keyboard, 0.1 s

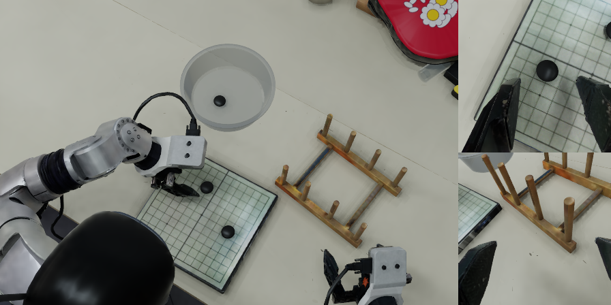R 192 993 252, -22 47 85, 97 19 14, 83. L -56 1024 384, 62 78 -9, -12 -2 -99, 46. Camera 1076, 0 92 39, 100 0 0

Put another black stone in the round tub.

L> d2 f4
